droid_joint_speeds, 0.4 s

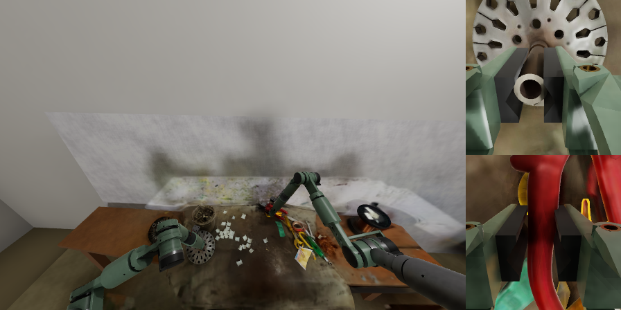R joints 135 -86 -84 -61 19 93 -37, 671 -243 40, 17 19 -97, 74 -68 0, 16. L joints 64 99 -41 -110 -2 112 -48, 459 157 103, 34 -7 -94, -32 -95 -5, 11. Torso joints 395. Base. Camera 98 0 805, 85 0 -53, 0 -100 1

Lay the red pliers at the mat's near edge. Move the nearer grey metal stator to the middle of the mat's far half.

[-0.19, 0.04, 0.02, -0.83, 0.13, 0.62, 0.08, 1.00, -0.35, 0.16, 0.09, 0.11, -0.28, 0.19, -0.03, 1.00, 0.000, 0.000, 0.001, 0.007]
